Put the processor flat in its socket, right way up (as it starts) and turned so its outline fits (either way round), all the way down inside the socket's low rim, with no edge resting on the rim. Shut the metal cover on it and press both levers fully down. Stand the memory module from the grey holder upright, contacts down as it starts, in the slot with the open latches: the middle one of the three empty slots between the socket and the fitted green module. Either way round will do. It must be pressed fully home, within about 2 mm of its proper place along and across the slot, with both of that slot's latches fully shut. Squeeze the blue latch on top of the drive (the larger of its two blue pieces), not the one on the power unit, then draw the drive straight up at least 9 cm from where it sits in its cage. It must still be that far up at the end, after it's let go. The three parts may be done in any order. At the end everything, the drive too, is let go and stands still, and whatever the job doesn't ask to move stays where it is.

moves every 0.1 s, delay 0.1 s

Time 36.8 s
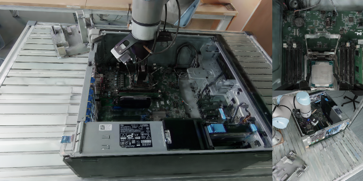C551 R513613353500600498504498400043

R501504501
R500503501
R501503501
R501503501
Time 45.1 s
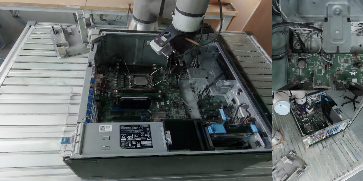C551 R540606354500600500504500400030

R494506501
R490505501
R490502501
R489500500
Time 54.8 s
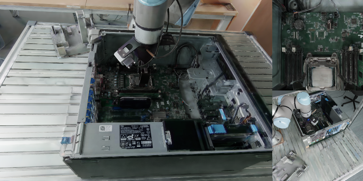C551 R515616353499600500504500400060

R501504500
R501503500
R501503500
R501503500
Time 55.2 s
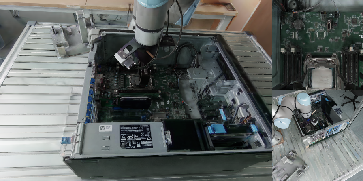C551 R515617353499600500504500400060

R501504500
R501503501
R501503501
R500502501
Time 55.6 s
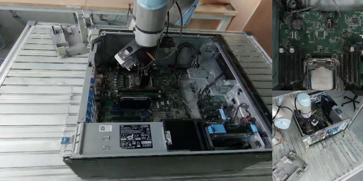C551 R516618353499600500504500400060

R500503500
R500502500
R500502500
R500500500
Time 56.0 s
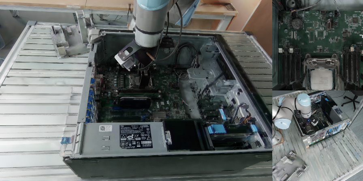C551 R516618354500600500504500400060

R500500500
R501497502
R500494501
R500494500
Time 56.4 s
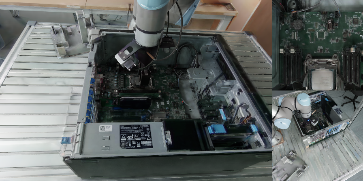C551 R516617354500600500504500400060

R499495499
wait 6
R500501500
R500502500
R500503500
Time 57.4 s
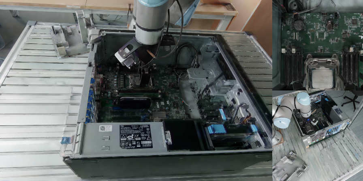C551 R516616353499600499504499400060

R500504500
R501504501
R501504501
R501504501
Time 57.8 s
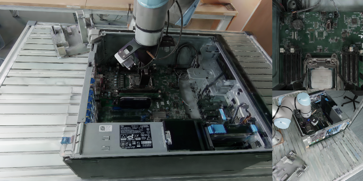C551 R516617353499600499504499400060

R501504501
R501503501
R501503501
R501503501
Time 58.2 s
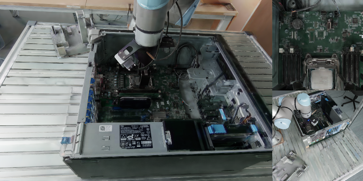C551 R515618353499600499504499400060

R501502501
R501502501
R501501501
R501501501
R501501502
R501501502
R501501501
R501502501
R501502501
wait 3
R500495501501500499464
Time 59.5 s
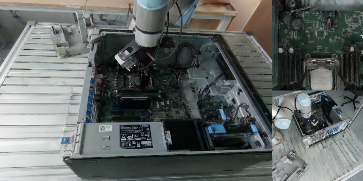C551 R515618353499600499504499400060

R499489501501500499464
R498484500500500500466
R498485499500500500481
R496486498500502500495
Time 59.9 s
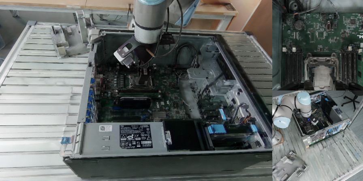C551 R515613353500600500504500400024

R495486497500503500500
R494485497500504500500
R493485497500503500500
R493487498500503500500
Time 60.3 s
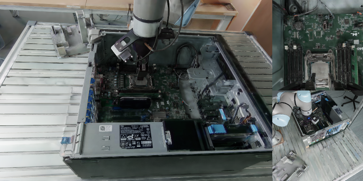C551 R513608352500600500500500400024

R494488497500503500500
R494487497500504500500
R493486496500504500500
R492486497500504500500
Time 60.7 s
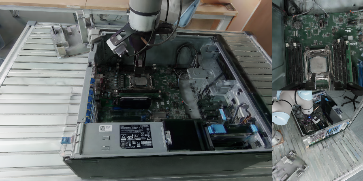C551 R511603351500600500496500400024

R492486497500503500500
R492485497500504500500
R493485497500504500500
R494489497500503500500
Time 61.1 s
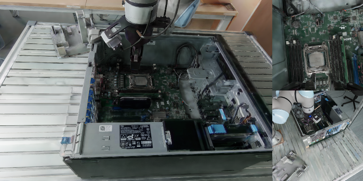C551 R508598350500600500492500400024

R494489498500502500500
R493489498500503500500
R492486497500504500500
R492486497500504500500
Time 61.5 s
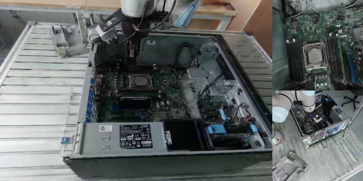C551 R505594349500600500488500401024

R492485497500504500500
R494488498
R493489500500503500500
R492489502500503500500
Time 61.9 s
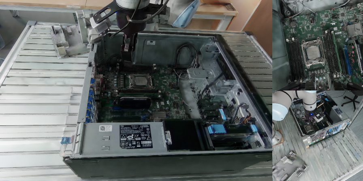C551 R503589348500600500484500401024

R489487502500504500500
R490487502500504500500
R493492501500503500500
R493493504499504500500
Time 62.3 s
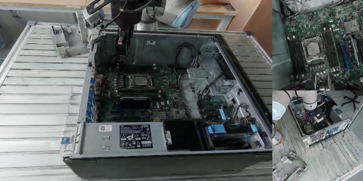C551 R499585349500600500480500402024

R492493506500504500500
R490490508500506500500
R490491508500505500500
R493494505500504500500
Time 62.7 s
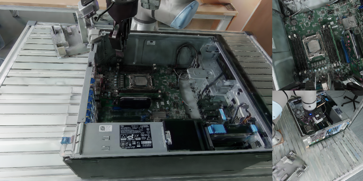C551 R496582352500600500474500403024

R493496506500503500500
R492496508500504500500
R489495512500505500500
R490496513500505500500
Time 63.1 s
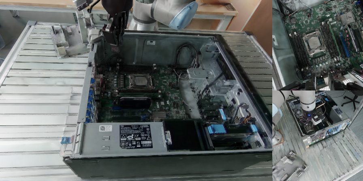C551 R493580354500600500469500405024

R491496512500504500500
R491496512500504500500
R491497512500504500500
R490497513500505500500
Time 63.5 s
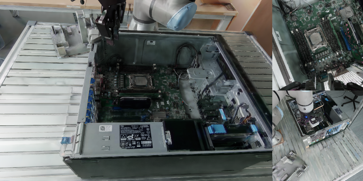C551 R489578358500600499464499407024

R490497513500505500500
R491497513501504499500
R491497513501504499500
R491497513500504500500
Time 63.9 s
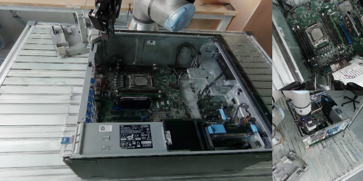C551 R486577362500600500460500408024

R491496510500504501500
R492497510500503500500
R492498511500504499500
R490496512500504500500
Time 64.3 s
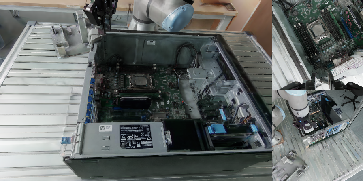C551 R483576366500600500455500410024

R490496512500505500500
R491497513501504500500
R490496513500505500500
R490496512500504500500
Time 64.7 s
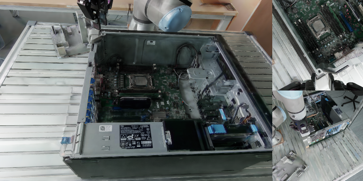C551 R479574371500600500450500413024

R491496511500504500500
R491497511500504500500
R491497511500504500500
R489497512500504500500
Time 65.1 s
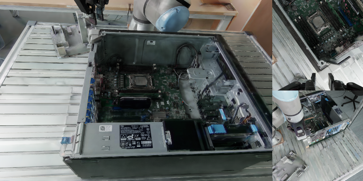C551 R475573376500600500445500416024

R490498512500504500500
R489497513500505500500
R490498513500505500500
R490498513500505500500
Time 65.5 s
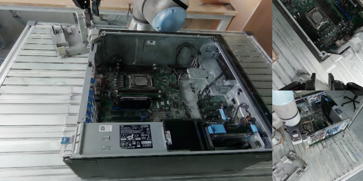C551 R472572380500600500441500420024

R490499512500504500500
R490501513500504500500
R490502512500504500500
R490502513500505500500
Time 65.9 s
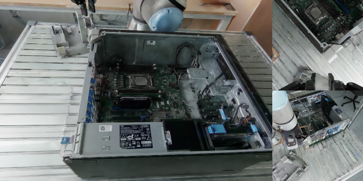C551 R468571384499600500437500422024

R489502512500505500500
R489502513500505499500
R491502512500504499500
R491503512500504499500
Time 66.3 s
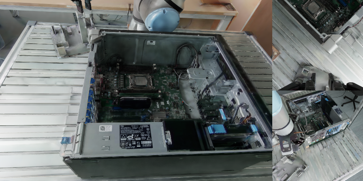C551 R464572389500600500432500426024

R490504511500504500500
R490505512500505500500
R490506512500505500500
R490506512500504500500
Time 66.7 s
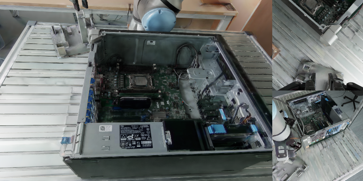C551 R460573393500600500428500431024

R489506512500504500500
R490506512500504500500
R492505510500504499500
R493505509500503499500
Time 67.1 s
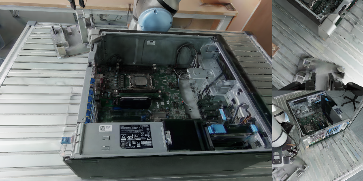C551 R456574398499600500424499435024

R491505510500504499500
R489504511500504500500
R489505512500505500500
R490506512500504500500
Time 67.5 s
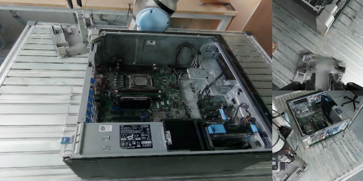C551 R453575401500600500422500438024

R490506512500505500500
R490506512500504500500
R492505510500504499500
R492506511500504499500
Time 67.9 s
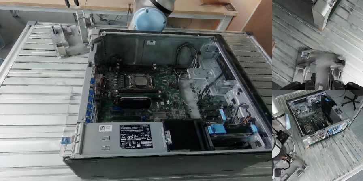C551 R449577406499600500418499443024

R491506510500504499500
R489506512500505500500
R490507511500505500500
R490507512500505500500
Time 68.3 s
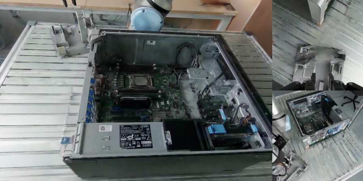C551 R446579410500600500415500448024

R492506509500504500500
R492508509500504500500
R492509508500504500500
R490511509500505499500
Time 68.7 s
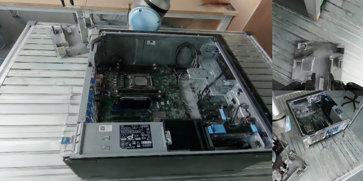C551 R442581413499600500412499452024

R490511508500505499500
R493509506500504499500
R494510505
R494512504
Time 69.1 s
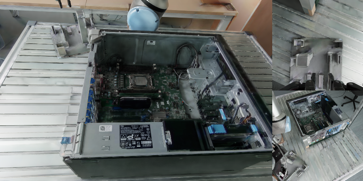C551 R439584415500600500410500456024

R492515505
R492515505500501500500
R495512504
R496512502
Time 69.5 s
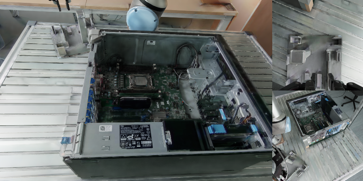C551 R436589417500600500410500457024

R496514500
R495517500
R495517500
R495516500500501500500
